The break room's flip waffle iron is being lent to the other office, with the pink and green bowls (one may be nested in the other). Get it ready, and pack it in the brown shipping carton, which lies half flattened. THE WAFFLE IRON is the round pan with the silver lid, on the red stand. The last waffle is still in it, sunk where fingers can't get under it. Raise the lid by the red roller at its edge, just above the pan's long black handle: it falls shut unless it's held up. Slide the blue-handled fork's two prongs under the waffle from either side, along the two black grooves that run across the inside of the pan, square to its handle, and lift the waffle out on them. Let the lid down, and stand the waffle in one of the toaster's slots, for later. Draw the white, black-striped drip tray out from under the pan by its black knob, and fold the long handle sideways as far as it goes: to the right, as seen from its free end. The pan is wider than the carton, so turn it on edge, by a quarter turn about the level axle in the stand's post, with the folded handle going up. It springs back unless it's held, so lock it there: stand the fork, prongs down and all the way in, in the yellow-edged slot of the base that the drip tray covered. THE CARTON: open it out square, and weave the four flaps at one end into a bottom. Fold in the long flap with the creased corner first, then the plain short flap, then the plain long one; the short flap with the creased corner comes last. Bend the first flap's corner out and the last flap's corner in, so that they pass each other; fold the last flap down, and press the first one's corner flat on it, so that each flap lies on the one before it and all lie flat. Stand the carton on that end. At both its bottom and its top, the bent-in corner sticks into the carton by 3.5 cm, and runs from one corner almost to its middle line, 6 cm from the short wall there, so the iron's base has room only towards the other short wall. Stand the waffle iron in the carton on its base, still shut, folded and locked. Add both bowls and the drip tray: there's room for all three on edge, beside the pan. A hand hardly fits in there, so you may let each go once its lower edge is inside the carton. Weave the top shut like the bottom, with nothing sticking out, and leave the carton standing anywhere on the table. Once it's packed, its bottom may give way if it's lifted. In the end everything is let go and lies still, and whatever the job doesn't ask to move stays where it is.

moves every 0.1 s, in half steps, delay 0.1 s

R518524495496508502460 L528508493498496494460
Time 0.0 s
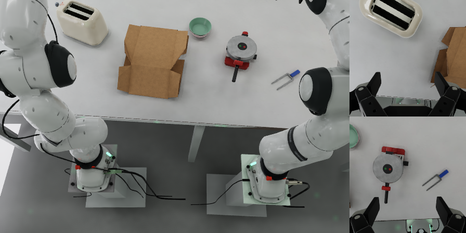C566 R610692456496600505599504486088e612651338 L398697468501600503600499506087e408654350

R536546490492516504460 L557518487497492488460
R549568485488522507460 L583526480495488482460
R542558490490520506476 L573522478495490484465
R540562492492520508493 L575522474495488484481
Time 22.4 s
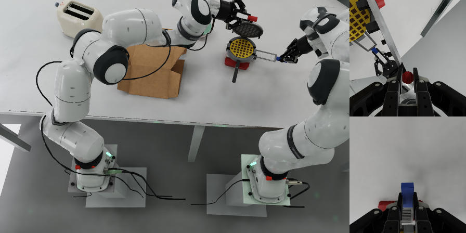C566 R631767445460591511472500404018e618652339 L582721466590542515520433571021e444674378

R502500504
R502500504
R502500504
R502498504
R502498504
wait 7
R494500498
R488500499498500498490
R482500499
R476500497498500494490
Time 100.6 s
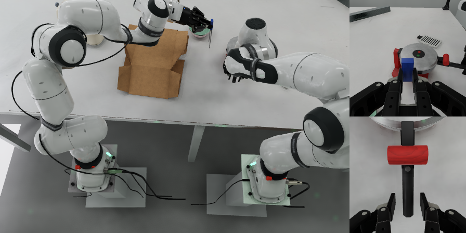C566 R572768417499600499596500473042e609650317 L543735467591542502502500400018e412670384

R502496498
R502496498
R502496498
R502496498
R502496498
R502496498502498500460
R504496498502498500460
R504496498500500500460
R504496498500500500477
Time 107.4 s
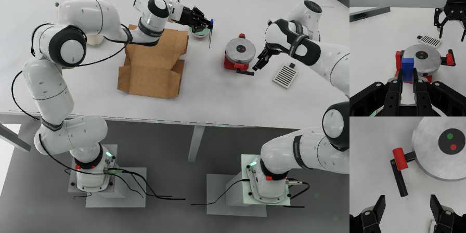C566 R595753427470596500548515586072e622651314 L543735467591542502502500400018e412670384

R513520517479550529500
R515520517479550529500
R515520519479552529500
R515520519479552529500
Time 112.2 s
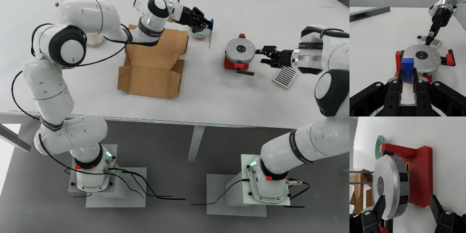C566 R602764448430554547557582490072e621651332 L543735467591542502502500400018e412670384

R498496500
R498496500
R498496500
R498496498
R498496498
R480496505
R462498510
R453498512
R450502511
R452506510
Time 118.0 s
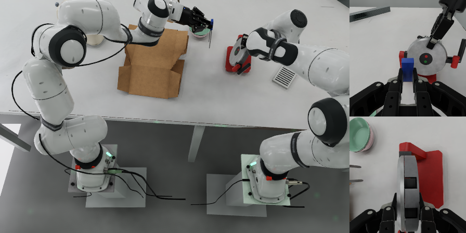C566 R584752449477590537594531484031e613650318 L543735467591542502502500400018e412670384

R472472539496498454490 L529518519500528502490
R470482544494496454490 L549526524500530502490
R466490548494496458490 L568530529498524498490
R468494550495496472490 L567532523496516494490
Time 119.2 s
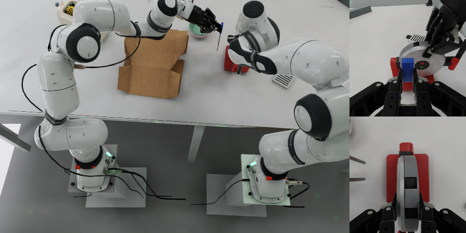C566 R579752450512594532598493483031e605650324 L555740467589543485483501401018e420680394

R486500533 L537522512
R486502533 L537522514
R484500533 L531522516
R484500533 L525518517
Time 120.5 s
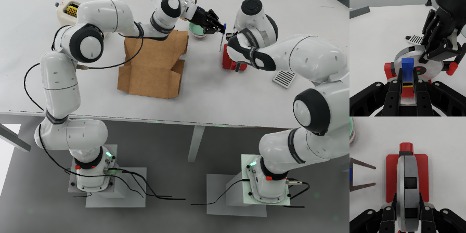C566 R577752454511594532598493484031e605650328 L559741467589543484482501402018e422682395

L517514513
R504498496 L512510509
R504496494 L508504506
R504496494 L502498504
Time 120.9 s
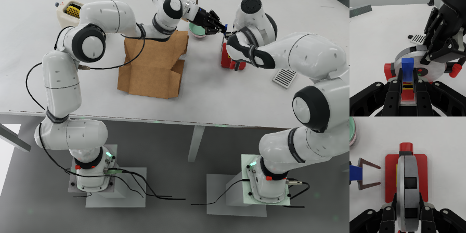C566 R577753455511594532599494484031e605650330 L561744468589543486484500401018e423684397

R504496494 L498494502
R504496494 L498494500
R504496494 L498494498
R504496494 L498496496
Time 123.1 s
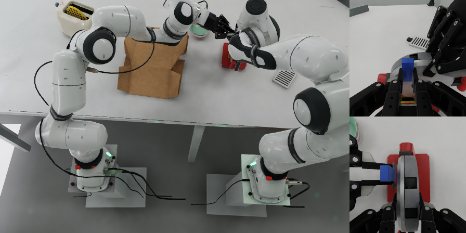C566 R577752455507594533599498484031e606650328 L573748466589542485483499401018e430691399

L498494502
R496498502 L498494500
L498496500
L496498498
L496498498
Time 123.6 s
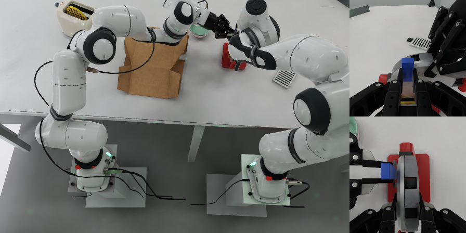C566 R577752455507594533599498484031e606650328 L573748466589542485483500401018e430691399

L496498498
L498500498
L498502498
L498504498
L498506498
L500508498
L500508496
L500510496
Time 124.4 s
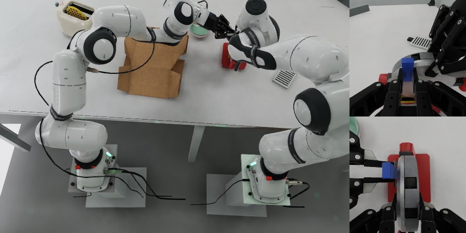C566 R577752455507594533599498485031e606650328 L573748466589542485483500401018e430691399

L502510498
L500508498
L500506498
L500512498
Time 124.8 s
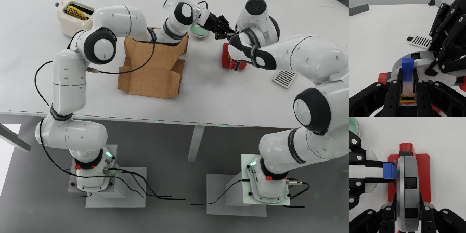C566 R577752455507594533599498485031e606650328 L573749466589542485484500401018e431691400

L500518498
R502502502 L500524496
R506504502 L500530498
R506506502 L500534498502500498490
R508508500 L500534496
R508508500 L500526496
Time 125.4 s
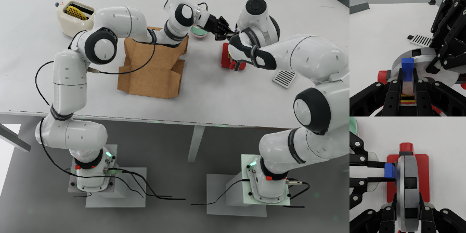C566 R577752455507594533599498484031e606650328 L573752466589542485484499401018e431692400

R508510500 L498524496
R508510500 L498528496504498498490
R506510500 L498528496
R506510500 L498528496
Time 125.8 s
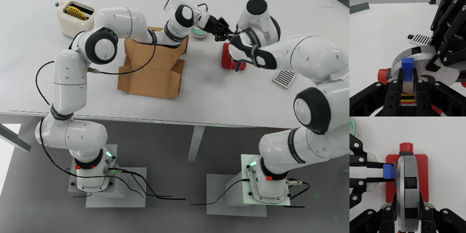C566 R578753455507594532599498484031e606650328 L573752466589542485484499401018e431693401

R504510498 L496528494
R502508498 L494528494
R502508498 L494528494
R502508498 L494528494
R502508498 L494528494
R502508498 L494528494
R500508498 L494528494
R500508498 L494528494
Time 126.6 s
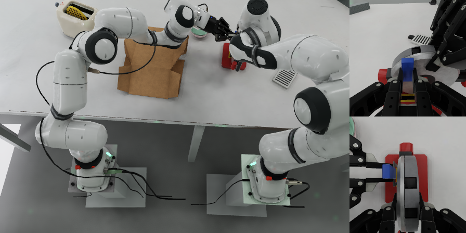C566 R579753455507594532599498484031e606650328 L574752467590542486485500401018e431693401

R500508498 L494526494
R500508496 L494526494
R500506496 L494526492
R498502498500500500521 L496512494500500500520
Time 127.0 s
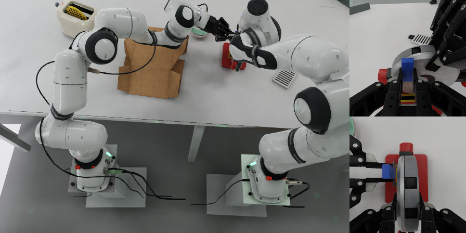C566 R579753455507594533599498484031e606650328 L573753467590542486485500401018e431693401

R498496498498500500521 L496496496500500500520
R498496498498500500521 L496496496500500500520
R498500494498502500513 L496496496500500500511
R501516486494502498500 L470484498
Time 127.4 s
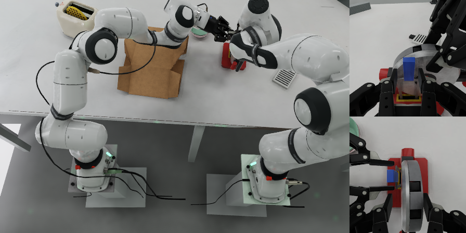C566 R578750457506593535599499485052e606650328 L573753467590542487485500401038e431693401

R503530480492502498500 L444472501
R503536480490502499500 L440470501
R502510470490502499500 L420462496
R500482460490502499500 L409460487496502502500
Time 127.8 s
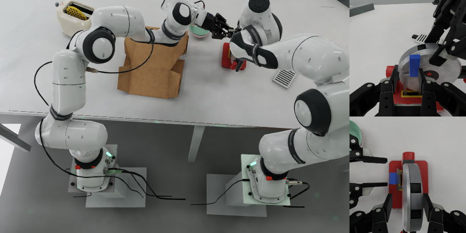C566 R578748458506593536599500485052e606650326 L569750471590542488487501401038e428691401

R500474456490502499500 L417464480494502502500
R493466446488500499500 L409466475488498503500
R489466442488500499500 L404468471482492505500
R485466441486500499500 L398468471476488505500
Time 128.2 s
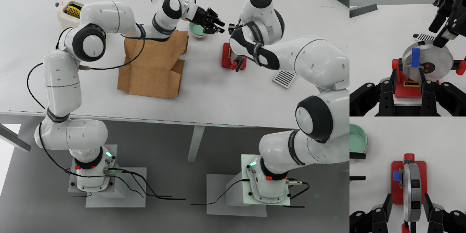C566 R577740455506593537599500485052e606650322 L558745473590542489488499401038e421686398

R465482438484500501500 L392468469474484507500
R443498435482498503500 L390470467472482507500
R427514434480496505500 L388472466470480510500
R441526447482498503500 L414482464476486509500
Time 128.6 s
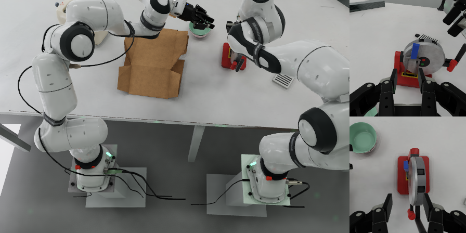C566 R571731449504593536599501486052e606650315 L545739474590543493497488401038e414678393

R439532449482498503500 L416486464476486509500
R435534447482500503500 L418486466474484507500
R423536442480502503500 L410484468472482507500
R435536449482502503500 L420488470478484505500
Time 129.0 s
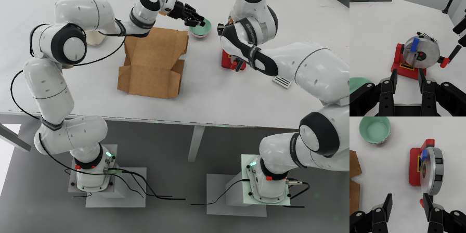C566 R560730444500594533599503490052e606651314 L534736473589545496506478403038e410671385

R431536449480502503500 L416490470478484507500
R429536449480502503500 L414492470476482507500
R421538448478502503500 L408494471472480507500
R432540455480502503500 L422496470476484507500
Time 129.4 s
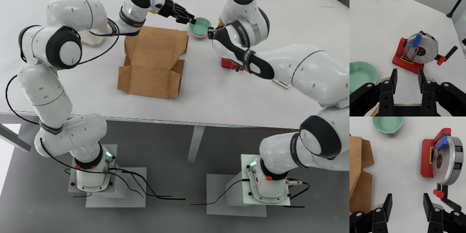C566 R550730438497595530600505492052e606651314 L523734474588547499515468406038e408665378

R428542458480502503500 L420500470476484507500
R424544458478502503500 L418502472474482507500
R416544454476502503500 L409504475472480507500
R428544460478502503500 L421506476478482507500
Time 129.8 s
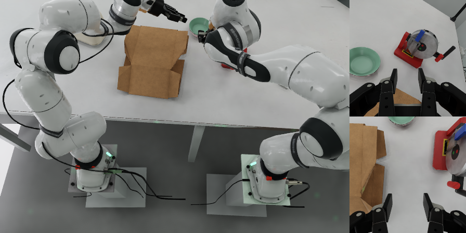C566 R539729433494596528599508494052e605651314 L512732473587549501524459412038e408661371

R426542460478502503500 L419506476478482507500
R422542458478500503500 L417506474476480507500
R413542452476500503500 L409506475474478507500
R428542458478502501500 L423506476478480505500
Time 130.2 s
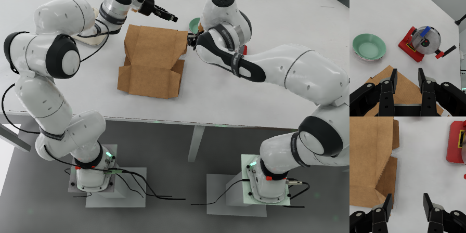C566 R528729428490597524599511496052e604650317 L501732473585553503533451419038e409659365

R426542458478502501500 L421504476478480505500
R424542456478500501500 L419506476476480505500
R413542452476500503500 L411506476474478505500
R428542458478500501500 L423504478478482503500
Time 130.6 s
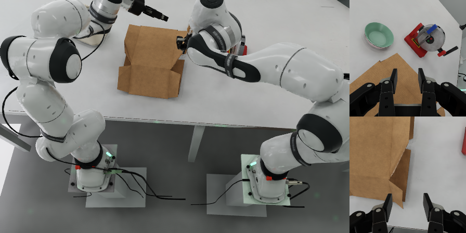C566 R516729423487597521599514498052e603650320 L490733473583556505542444428038e410657360

R426542458478500501500 L421504476478480505500
R422542456478500501500 L419506476476480505500
R413542452476500501500 L413506474474478507500
R428542458478502499500 L425508474478482505500
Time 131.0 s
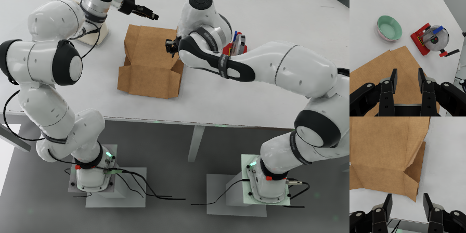C566 R505729418483597517599517500052e601651324 L479732474581558507549438439038e411655357

R426542458476502499500 L423510474476482507500
R424542456476500499500 L418512472474482509500
R413542452476500501500 L409512473472482509500
R428542460478500499500 L423510474478486507500
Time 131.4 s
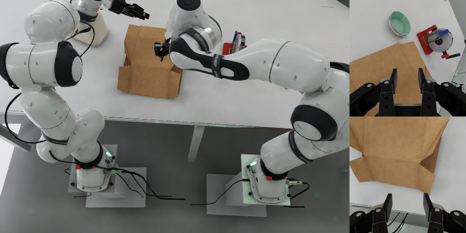C566 R494729413480597513598520501052e598651329 L469732474579560509556434451038e411655355

R426542458478500499500 L421510474478484507500
R424542458478500499500 L419512474476482507500
R416542454478500499500 L412514472472480509500
R432542459480500497500 L426512472476484507500
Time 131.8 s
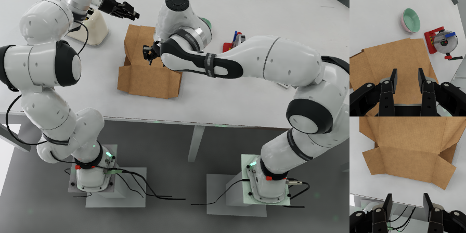C566 R483729408476597508597524502052e595652334 L457733475577563510562431463038e411655354

R430550461482498497500 L427524474476484507500
R428556462482498495500 L427536476476484505500
R422560460482498495500 L419548476474482505500
R420578460482498495500 L431570475476486503500
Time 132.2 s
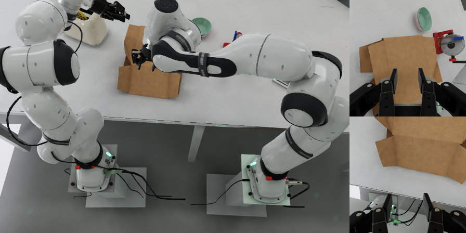C566 R472730402473596503596527503052e592654339 L446736474573568511568431476038e409655354

R424594464484500497500 L447590479480488501500
R437598473486500497500 L467590482484492499500
R451614480488500497500 L491586488488494499500
R465624484490502495500 L508576492492496500500
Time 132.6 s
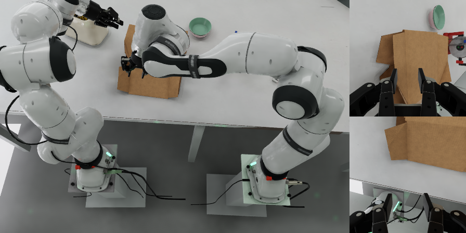C566 R462736397472596499596528504052e587657346 L438745473571569509570430486038e406655356

R477610489490502495500 L514556491
R489614489492502492500 L513538489
R497612490494504492500 L507524488
R503612490496504492500 L501516488
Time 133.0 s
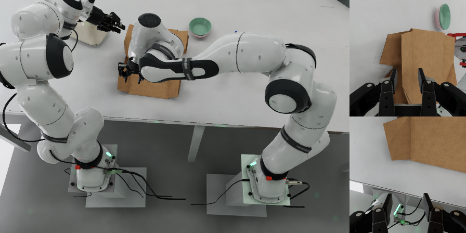C566 R458746397471596496596529504052e583660351 L440752473572569509570429488038e404656359

R505596488496504492500 L499516488
R507590486496504492500 L499514488
R509584488496504492500 L499510490
R509582488496502492500 L500506492
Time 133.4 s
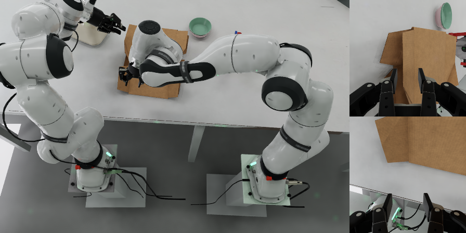C566 R457753397471596497595529504052e582662353 L440753473571570509570430489038e404656359

R509580488496502492500 L498504494
R507578488494502492500 L498504494
R507576486494502492500 L498504494
R507576486496502492500 L498502496
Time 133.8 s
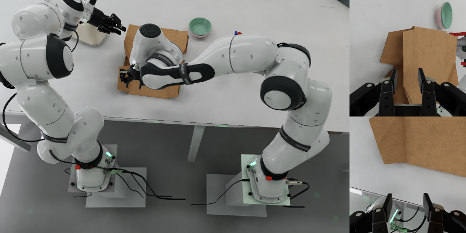C566 R457757397471596496596529504052e581663354 L440753472571570508570430489038e404656359

R507576486496502492500 L498502496
R509572486496502492500 L498502496
R509566486496504492500 L498502496
R509560486496504492500 L498502496
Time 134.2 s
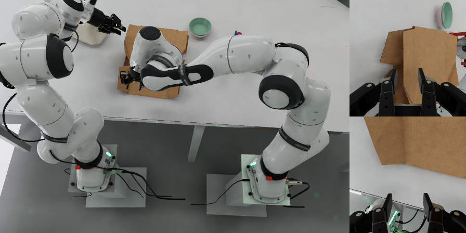C566 R457760397471596496595529504052e581663355 L440754472571570508570430489038e404656359

R509556486496504492500 L498500496
R509554486496502492500 L498500496
R509554486496502492500 L498498498
R507548488496502492500 L498498498
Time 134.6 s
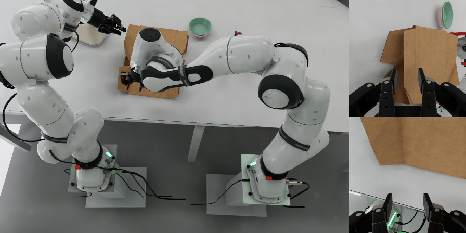C566 R457761397471596496596529503052e580664355 L440754472571570508570430489038e404656359

R505540490496502494500 L498498498
R504534492496502494500 L496498498
R504532492496502496500 L496498498
R504532492496502496500 L498498498
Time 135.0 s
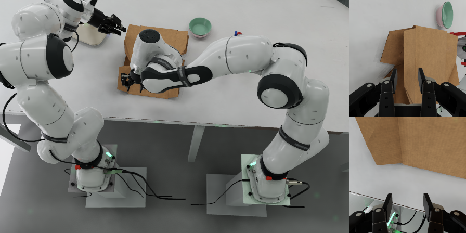C566 R458763397472596496596528503052e580664355 L440754472571570508570430489038e404656359

R504532492496502496500
R504532492496502494500
R504532492496502494500
R504530492
R504524494
R504520494
